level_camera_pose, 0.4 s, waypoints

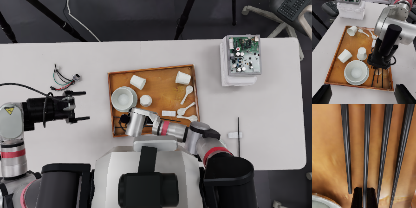R -126 1084 -27, -17 99 2, -10 1 -99, 4. L -290 806 32, 81 57 12, 19 -7 -98, 88. Camera 1106, 0 100 5, 100 0 0
R468771243483599502490501401004 L428702258581557512519493402088

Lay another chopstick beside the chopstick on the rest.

R472760242484599502495502400000
